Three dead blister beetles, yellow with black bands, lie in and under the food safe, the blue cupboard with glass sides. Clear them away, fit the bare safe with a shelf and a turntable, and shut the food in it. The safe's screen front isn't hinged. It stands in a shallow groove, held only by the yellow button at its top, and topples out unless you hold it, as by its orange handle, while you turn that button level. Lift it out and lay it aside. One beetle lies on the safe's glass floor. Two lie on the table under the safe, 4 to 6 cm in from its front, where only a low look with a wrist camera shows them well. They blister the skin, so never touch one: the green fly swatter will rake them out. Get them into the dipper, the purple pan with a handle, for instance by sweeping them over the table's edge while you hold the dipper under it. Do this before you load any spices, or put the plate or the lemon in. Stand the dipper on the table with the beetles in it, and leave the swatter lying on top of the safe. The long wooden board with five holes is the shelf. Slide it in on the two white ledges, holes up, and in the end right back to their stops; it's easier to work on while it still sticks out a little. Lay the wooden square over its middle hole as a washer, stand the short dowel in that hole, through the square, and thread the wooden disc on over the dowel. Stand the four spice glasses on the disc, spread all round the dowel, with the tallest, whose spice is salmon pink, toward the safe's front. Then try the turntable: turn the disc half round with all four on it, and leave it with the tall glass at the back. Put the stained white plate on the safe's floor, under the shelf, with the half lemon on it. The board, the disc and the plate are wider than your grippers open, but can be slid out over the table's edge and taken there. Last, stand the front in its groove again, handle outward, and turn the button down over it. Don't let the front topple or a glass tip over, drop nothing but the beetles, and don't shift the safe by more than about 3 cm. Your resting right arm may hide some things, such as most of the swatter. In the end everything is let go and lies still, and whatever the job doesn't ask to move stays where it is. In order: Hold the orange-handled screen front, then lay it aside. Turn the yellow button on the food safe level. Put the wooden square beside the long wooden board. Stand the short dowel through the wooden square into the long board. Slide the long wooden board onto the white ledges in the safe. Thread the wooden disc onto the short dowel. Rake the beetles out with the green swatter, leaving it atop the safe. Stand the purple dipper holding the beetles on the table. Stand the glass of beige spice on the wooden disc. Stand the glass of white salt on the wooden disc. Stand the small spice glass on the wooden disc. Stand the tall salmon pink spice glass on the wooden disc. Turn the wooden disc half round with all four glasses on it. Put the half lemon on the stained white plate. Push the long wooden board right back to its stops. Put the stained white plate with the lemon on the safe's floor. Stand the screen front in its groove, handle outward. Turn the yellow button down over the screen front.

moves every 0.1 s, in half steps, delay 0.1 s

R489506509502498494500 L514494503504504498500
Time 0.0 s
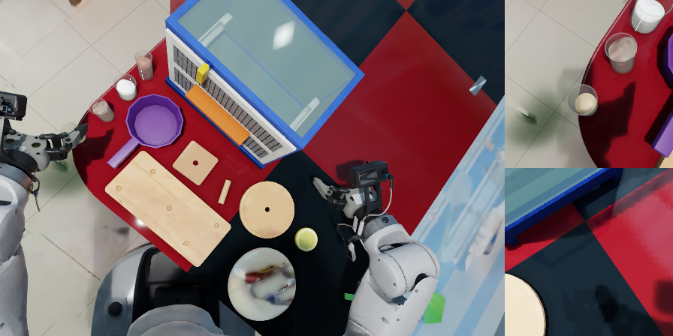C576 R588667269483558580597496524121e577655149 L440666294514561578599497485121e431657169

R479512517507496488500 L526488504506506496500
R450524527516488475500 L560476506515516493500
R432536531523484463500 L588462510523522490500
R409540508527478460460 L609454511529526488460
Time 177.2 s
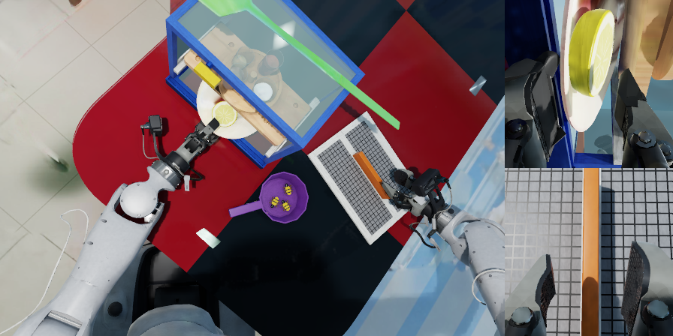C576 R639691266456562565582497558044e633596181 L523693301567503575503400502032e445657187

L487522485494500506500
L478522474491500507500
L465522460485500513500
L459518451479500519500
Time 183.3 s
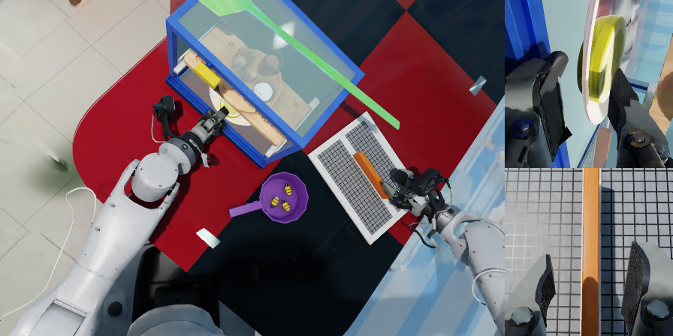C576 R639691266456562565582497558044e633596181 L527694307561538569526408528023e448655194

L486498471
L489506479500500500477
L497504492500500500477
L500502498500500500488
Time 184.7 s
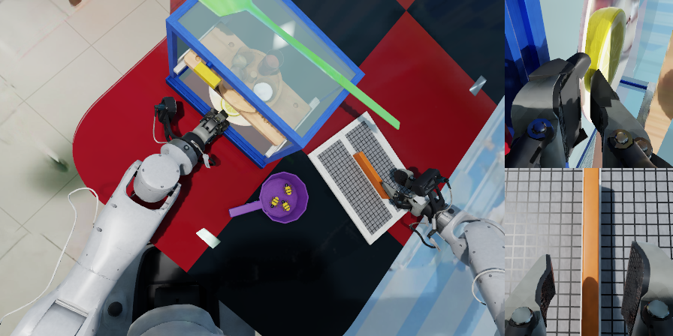C576 R639691266456562565582497558044e633596181 L529695308562538569526407528000e449655195

L517498521
L515498519
L515498519
L509498513e499494520
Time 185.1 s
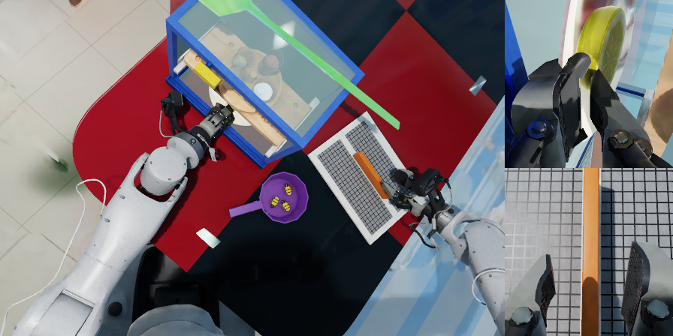C576 R639691266456562565582497558044e633596181 L532695311562538569526407528000e452653199

L502498506e493496512
hold
hold
hold
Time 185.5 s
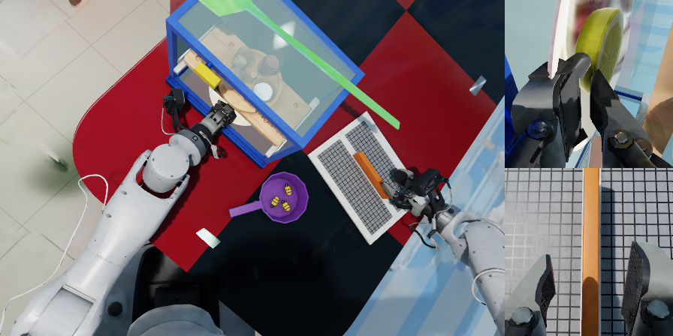C576 R639691266456562565582497558044e632598181 L533694312561538569525407528000e451653199

hold
R496516506 L495498492
R493530510 L487494485
R485554517498502502500 L459484451
R482568523 L433478423
R483558515 L414466414504500496500
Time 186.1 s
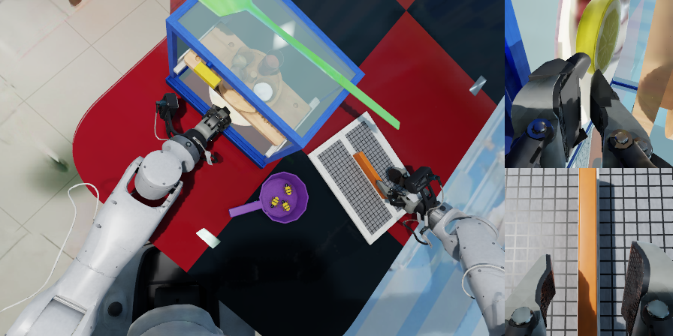C576 R638699267457562565582497557044e632602182 L527691306561538569526407528000e446655194

R489542507 L409454418509500491500
R498520504502500500460 L403446427513498489540
R498508502500500500460 L403444429513498487540
R500500500500500500469 L402444431513498487532
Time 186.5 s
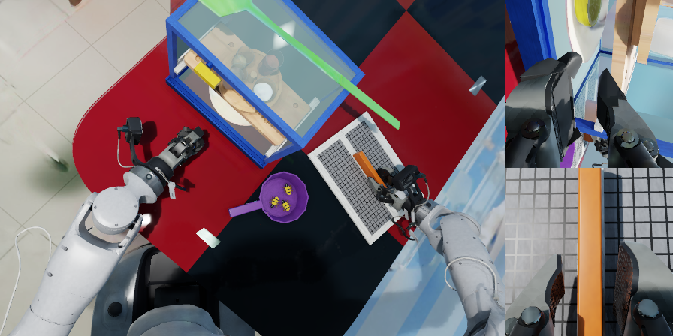C576 R636705269457562565582498557015e630610184 L508679289564527572518404520028e429656172

R500500500500500500486 L402446431513498489513
R500500500500500500486 L402446431513498489500e451466402
R500500500500500500486 L402444431515500489500e456458403
L400446433513498489500
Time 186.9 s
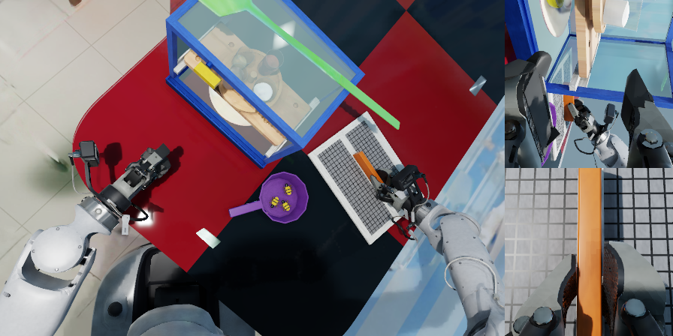C576 R636705269457562565582498557015e630610184 L492668277566514574510401510041e419651156

L400448433513498489500
L410452436513498489500
L416458442511498493500
L441472460506500494500
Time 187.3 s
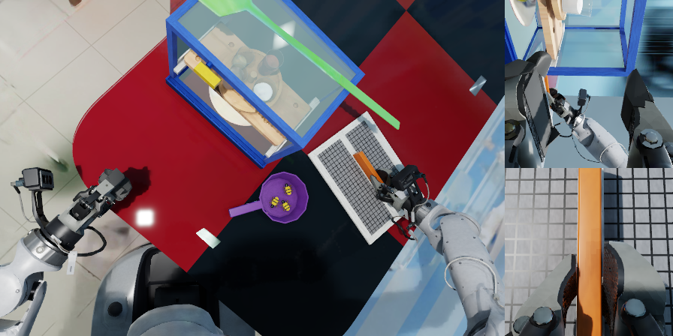C576 R636705269457562565582498557015e630610184 L472655263566499575500400499041e410641139

L462484475
L483494489
L492498495e509498493
Le510502495
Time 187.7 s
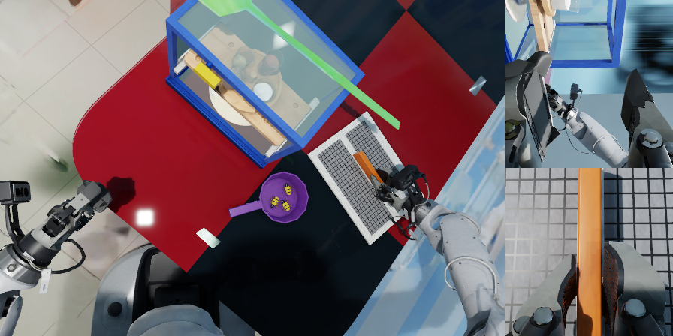C576 R636705269457562565582498557015e630610184 L467653260567498574499400498041e408636135

hold
hold
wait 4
R502484498
R506468496
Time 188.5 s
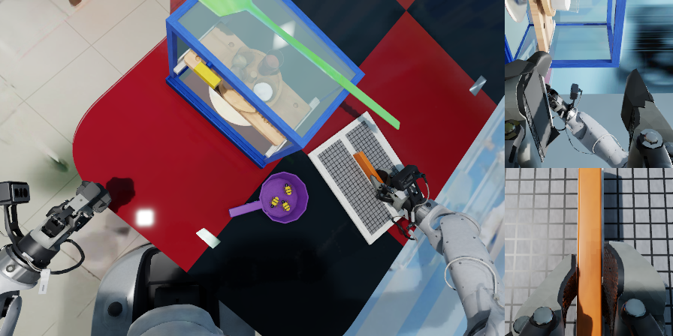C576 R636705269456562565582498557015e630608184 L467653260567498575499400498041e409636134

R509436491502496498490
R507416484502490496490
R490416471507470492490
R473428458511452489490
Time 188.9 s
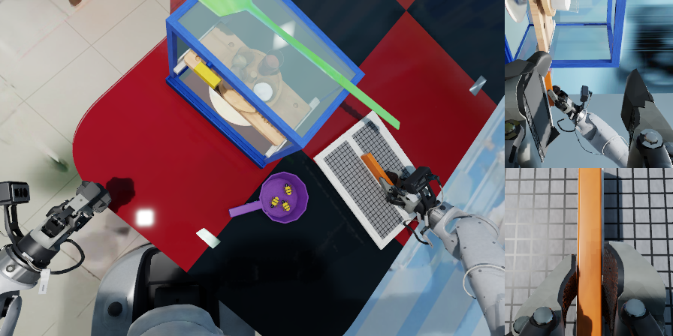C576 R637694266453562563578496563015e632599182 L467653260567498575499400498041e409636134

R461438451513444485490
R457436451515440485490
R453438451517442485490
R451442455519446487490
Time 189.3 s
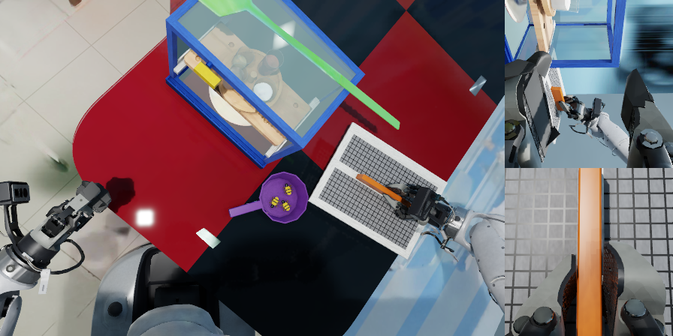C576 R629682256437563546546483587015e633589179 L467653260567498575499400498041e409636134

R429442449523448490490
R413442446526450494490
R392446441530458498490
R382452444536466502490e481418487
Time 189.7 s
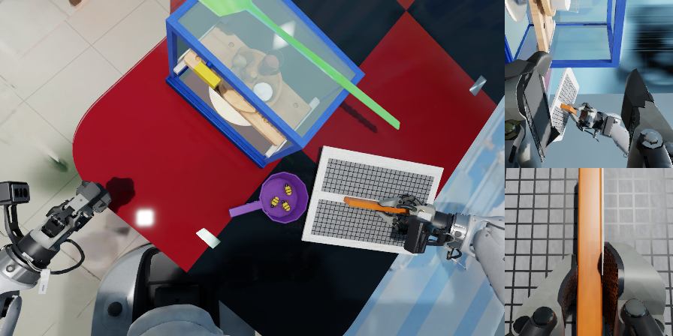C576 R611670245426560532507460592015e631576176 L467653260567498575499400498041e409636134

R371456455538474507490e481432487
R368462461538478507490
R363466479544486507490
R360470490546492507490
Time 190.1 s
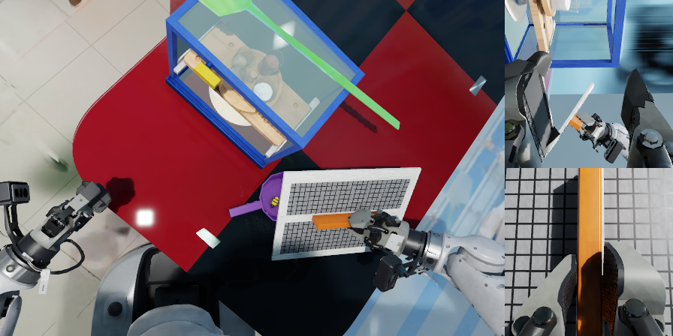C576 R588663240420549535496438578015e629566173 L467653260567498575499400498041e409636134

R359476508545500509490
R358480520545504509490
R359488537545510509490
R358492548545516509490
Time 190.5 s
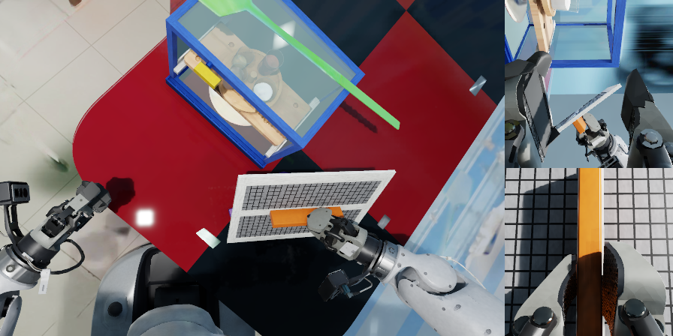C576 R563659244420533551499415553015e630571173 L467653260567498575499400498041e409636134

R367496563546522505490
R371498571544526505490
R380500586542532501490
R385502594540536499490
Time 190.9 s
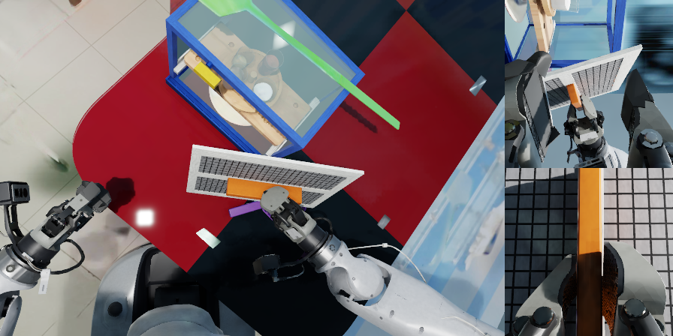C576 R540660259433515572503403522015e631598180 L467653260567498575499400498041e409636134

R395502601536542496490
R401502604534546494490e377702538
R409502600531548492490e351678532
R421508597526552494490
